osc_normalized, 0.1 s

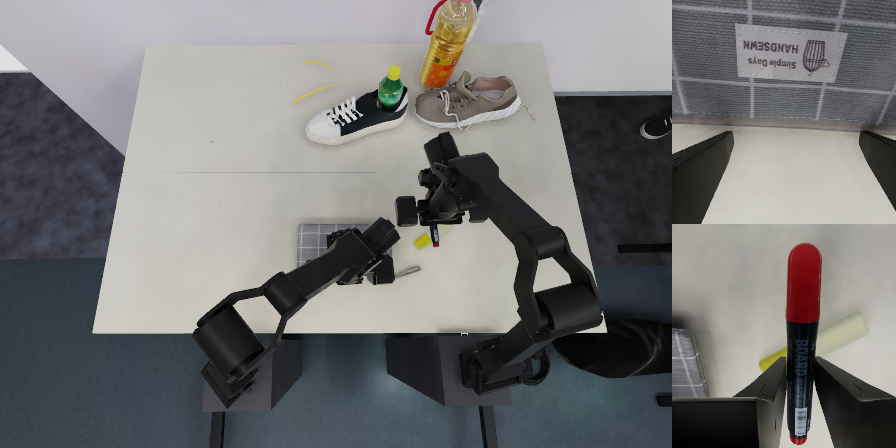R 319 -179 72, -1 -1 -100, 4 -100 1, 14. L 202 13 18, 1 -2 -100, 5 -100 2, 86. Camera 63 54 866, 30 -2 -95, -2 -100 1

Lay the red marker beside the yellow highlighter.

[-0.148, -0.069, -0.004, -0.002, -0.004, -0.192, 1.00, 0.000, 0.000, 0.000, 0.000, 0.000, 0.000, -1.00]
